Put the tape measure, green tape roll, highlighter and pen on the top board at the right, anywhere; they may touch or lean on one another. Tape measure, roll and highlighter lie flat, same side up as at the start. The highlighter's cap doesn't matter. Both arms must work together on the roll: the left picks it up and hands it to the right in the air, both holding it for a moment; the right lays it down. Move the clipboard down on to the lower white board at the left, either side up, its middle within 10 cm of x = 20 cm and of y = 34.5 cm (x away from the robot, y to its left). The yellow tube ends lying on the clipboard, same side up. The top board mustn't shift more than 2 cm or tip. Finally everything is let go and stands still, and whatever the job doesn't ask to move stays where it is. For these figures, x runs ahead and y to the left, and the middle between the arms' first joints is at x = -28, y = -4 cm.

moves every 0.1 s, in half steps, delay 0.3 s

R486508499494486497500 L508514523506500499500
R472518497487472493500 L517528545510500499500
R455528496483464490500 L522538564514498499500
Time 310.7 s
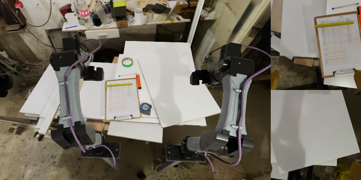C556 R584639356502589546600500495093 L446639363504589546600497496093

R449534491481464490500 L528534580520498500500
R450538485481468490500 L525528586522496500500
R452542481481470488500 L523530592522496500500
R452544481481472488500 L521532594522494500500
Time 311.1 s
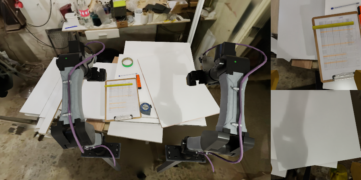C556 R579641357498590544600498508093 L449646367505588547600496495093

R450542483481470488500 L523532592520494500500
R450540485483472488500 L525530592520494500460
R450542487483472488500 L523530594522494500460
R451546489482472486500 L523530592522496500460
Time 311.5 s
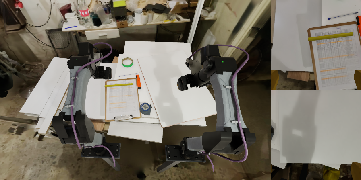C556 R569646356495593536596496526093 L453654379506585552600497495093

R451546491484472485500 L523532592520496500477
R449546493486472485500 L525530594520496500487
R449544497489472487500 L527530592520496498500
R448542499489472487500 L527532590520496498500
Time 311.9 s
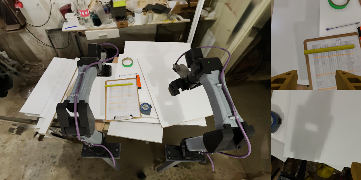C556 R559653354493596527591495542093 L457662391505583556600497495039

R448544501489472489500 L527532590520496498500
R448544499489472489500 L529532590520496498500
R448546499489472487500 L529534590520496498500
R448546499489472487500 L529530592520496500500
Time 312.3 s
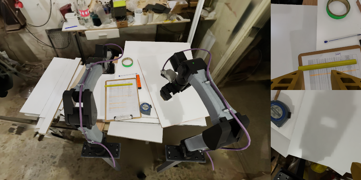C556 R549660353494598519582494557093 L461669403505579560600497495032

R448546499489470487500 L527526594522496500500
R449546497489470487500 L528520598524496500500
R451546497489470487500 L528508602526496497500
R451546497489470489500 L530502603528496497500
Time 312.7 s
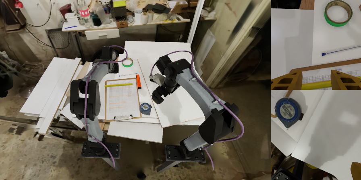C556 R538667352496599511572495569093 L466680413505578563600497495032

R450548499491474491500 L530504603526498497500
R450546501493478493500 L530508598522498498500
R454542501495482492500 L527508590518498498500
R464534502497488494500 L521500574516496498500
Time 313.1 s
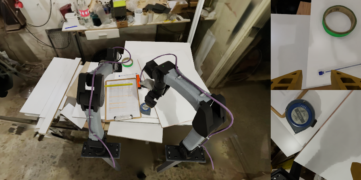C556 R529675351499600504561497580093 L469688425505574567600497496032

R474530501500492496500 L518496562514498499500
R480528502 L515494553512498499500
R486530501 L513494549510498499500
R490532499497500494500 L512496543510498499500
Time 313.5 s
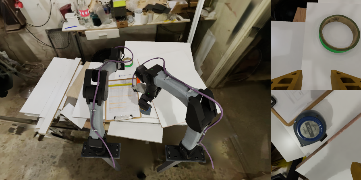C556 R521682351501600502553498585093 L472694435505572569600497495032

R494530497497502494500 L512496537508498499500
R496526496497504494500 L513496533508498499500
R498524496497504494500 L514494535508498497500
R496524496497504494500 L513496533508498497500
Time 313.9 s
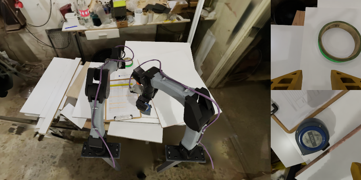C556 R518685352500600503551498586093 L473696440505571570600498496032

R497524494497504494500 L511496533508498499500
R501520494497504494500 L511494525508498499500
R503514494497504494500 L510490523508498499500
R506510495497504494500 L510486521508498499500
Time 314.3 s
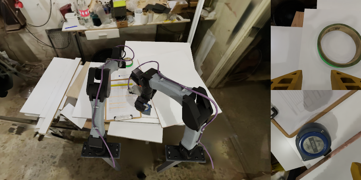C556 R516687352499600503551498586093 L474697442505571570600497496032

R508510495495504492500 L510486521508498499500
R508510495495504492500 L510486521508498499500
R507510493495504492500 L510488519508498499500
R508504495497502494500 L508490515506500499500
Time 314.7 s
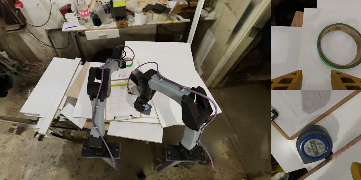C556 R515688352499600504551497586093 L474698443505571570600497496032

R508500495 L505492510
R508500495 L501494506
R508500495 L498498504
R505500493
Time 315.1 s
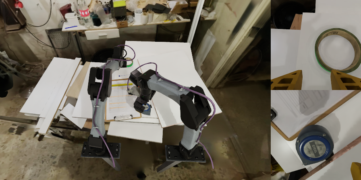C556 R515690352501600503552497586093 L475697445505569572600497496032

R505500493
R504500496
R504500496
hold
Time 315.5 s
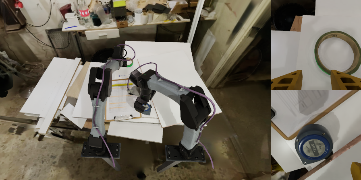C556 R516690352502600503552497585093 L475696445505568573600497496032

hold
hold
R504524502500496500500 L500508524
R506550503500492500500 L503518548
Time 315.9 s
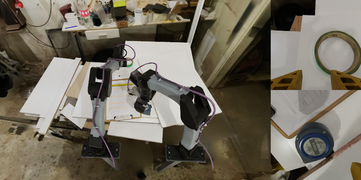C556 R516690351502600502552497585093 L475696445505568573600497496032

R505562508500488502500 L503530554
R494560521505484506500 L502548538492500501500
R487552527509486507500 L499554514488500501500
R485546528509490509500 L498552504488500501500
R486538525509494507500 L498546498490500501500
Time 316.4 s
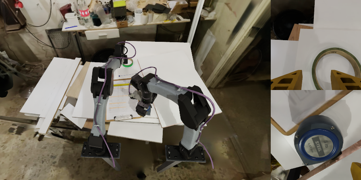C556 R519696348506600498550499587093 L477697455505565576600497496032

R486532525509496507500 L498538498492500501500
R488528525507496507500 L498532498494500501500
R490524523507496507500 L498526500
R490520521507496505500 L500520502
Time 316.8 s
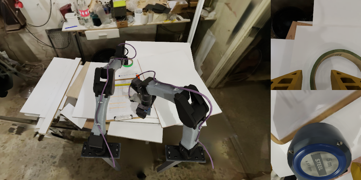C556 R519703349505600498547499588093 L477703457505566575600497496032

R492518521507496505500 L498516502
R492514519507496505500 L498510500
R494512519505496506500 L498508498
R494510519505496506500 L498506498
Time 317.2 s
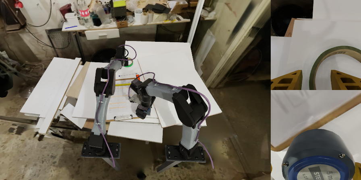C556 R518705349504600499547499588093 L477707458505568574600497496032

R494508519505496506500 L498504498
R494508517504496504460 L498504498498500500468
R494508517504496504460 L498504498498500500468
R495506513502498504460 L498508496496500500488
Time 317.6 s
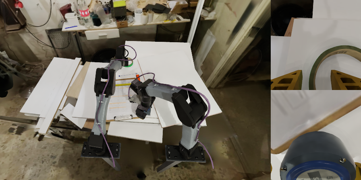C556 R518706350504600500547498588093 L477708458505568573600497496032

R495506509502498504460 L497514494494502501490
R497506506500498504460 L497510494496500500490
R497506506500500504460 L497510494496500500490
R497506506 L497510494
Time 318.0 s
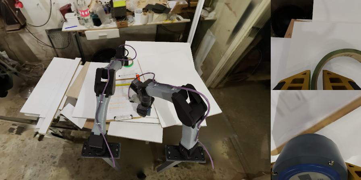C556 R518706350504600501546497589068 L477707459505567574600497496011

R497506506 L497510494
R497506506 L497508494
R497506508 L497508494
R499488508 L497490494
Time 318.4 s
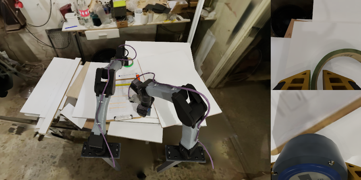C556 R518706350504600501545498589068 L477707459505567574600497496011

R499470506 L497474494
R499440506 L497444494
R497410506 L500414496
R494390503 L500390502
R497384494 L501372506508502499490
R506408483 L501388506510502499490
R510428477 L502408504510502499490
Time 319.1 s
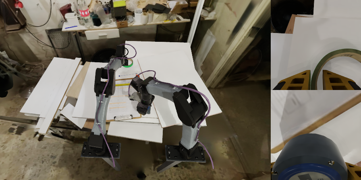C556 R517702353502600502546497589068 L477705457504571570600497497011

R512442477 L502430500510500499490
R508444481 L502430502512500499490
R505444485 L503426508516500498490
R503444488 L503424510516502496490
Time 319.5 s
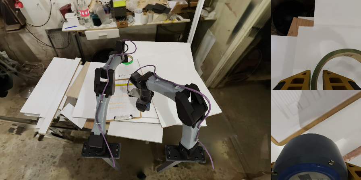C556 R517696354503600501546498589068 L476699457504573569600498497011

R501450490 L503426508516502496490
R501466492 L503434508514502499490
R501488492 L503456506510500499490
R501502492 L503486506
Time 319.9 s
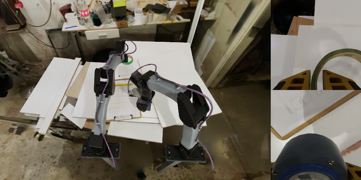C556 R517692353503600501546498589068 L476698457504572569600498497011

R500506496 L500510504
R498506500 L502514504
R498504502 L502514504
R498504502 L500514504
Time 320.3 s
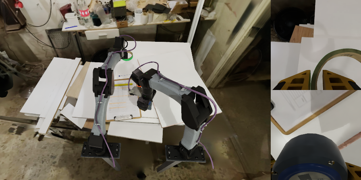C556 R518689352502600502546497589068 L477689457505568573600497497011

R498504502 L502514504
R498504502 L502514504
R498504502 L500514502
R498504502 L500516502
R498504502 L502516502
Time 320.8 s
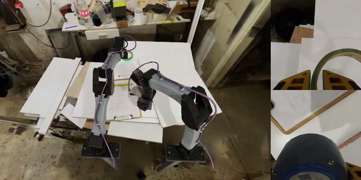C556 R518689352502600502546497589068 L477688458505568573600497497011

R498504502 L502516500
R498504502 L502514500
R498504502 L500508500
R498504502
R498504502
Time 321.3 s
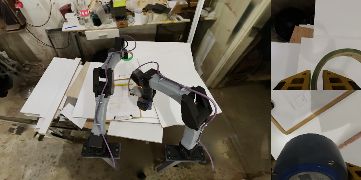C556 R518689352502600502546497589068 L477689458505568573600497497011

R498504502
R498504502
R526494501 L509490487500518500490
R552484501 L518480474500534502490
R578486498 L526478461500542502490
R600488494 L529462449502542500490
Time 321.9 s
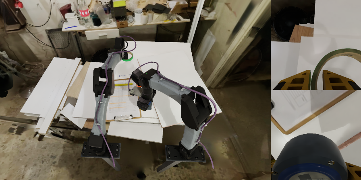C556 R518689352502600501546498589068 L477690458505568573600497496011

R602488492502494500490 L533430448510540497490
R572488493504490502490 L527414465516532494490
R568500493504488502490 L531412465516532494490
R572510495504488502490 L534426456514534495490
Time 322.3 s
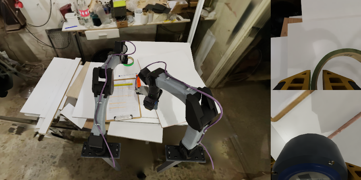C556 R529689353503600500550498587068 L480698452515573566598498479011

R588516495504490502490 L538442440508538497490
R564506498504490502490 L531448451508530497490
R552514499506488501490 L541444444508536495490
R548524499508488501490 L547442431510542495490
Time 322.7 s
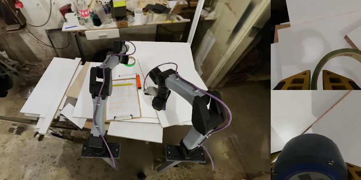C556 R541691352503600499549499587068 L484692447526571566594498465011

R544524496506490501490 L543446431508538495490
R534526499506492501490 L551442425510542495490
R516524502508492503490 L560442420510546495490
R508522501508492501490 L557450424508542495490
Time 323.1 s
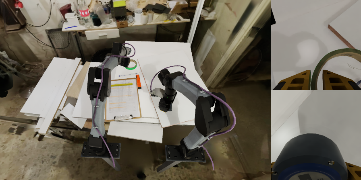C556 R550695352503600498549500587068 L487691440535571561588498452011

R508520499506494501490 L560450418506546495490
R506518501506494501490 L561454409506548495490
R508516499504494502490 L552460414502542496490
R508516495 L555464404500546496490
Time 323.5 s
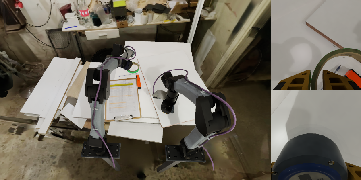C556 R552699352503600499548499588068 L493688432545570555578500437011

R508516495 L556466398498550496490
R507514493 L547472403496544496490
R509512493 L550472395496546496490
R509512491 L550474393494546497490
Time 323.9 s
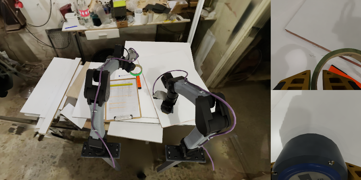C556 R552701353502600501547498588068 L500686424555568548564502423011

R509512489 L544474399494542497490
R509512489 L541474405493542495490
R509512489 L533476410491538495490
R509512489 L527478413491534495490
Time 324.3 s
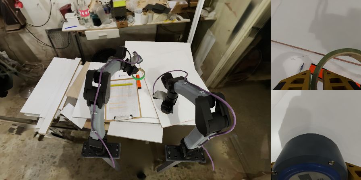C556 R552701353502600502547498588068 L506685415563568537548504412011

R509512491 L526476419491532495490
R509512491 L523472425491526495490
R509512491498500498524 L519472430491526495490
R509512491498500498524 L518470434491526495490
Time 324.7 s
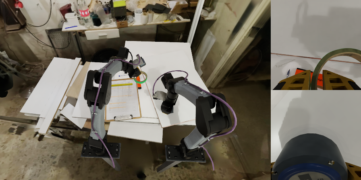C556 R552701353502600502545497589068 L511685409567568528534504406010

R509510491498500498521 L518468438491528495490
L518464440491528495490
R498496502 L520468442491528495490
R498496502 L517480444489522495490
